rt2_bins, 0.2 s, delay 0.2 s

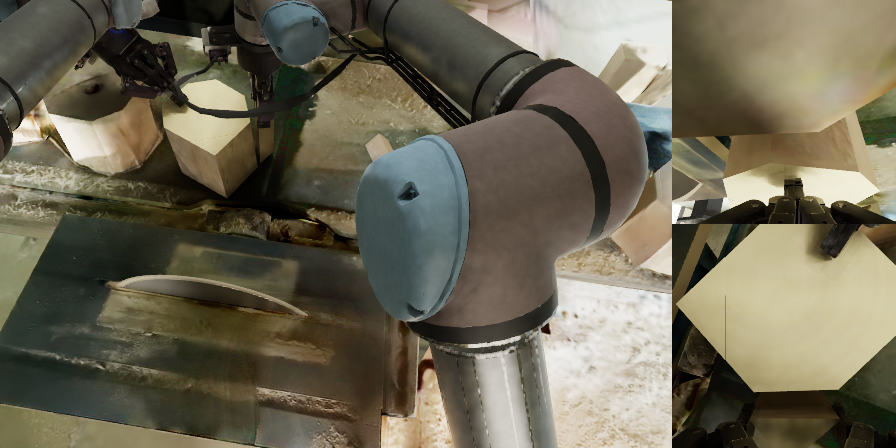R 699 42 105, -1 8 -100, 99 12 0, 64. L 715 184 125, -37 -67 -64, 88 -48 -1, 1. Camera 77 -4 760, 49 -9 -87, -10 -99 5

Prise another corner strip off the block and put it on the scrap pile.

0 128 128 131 128 128 128 185 128 128 128 128 128 128 255
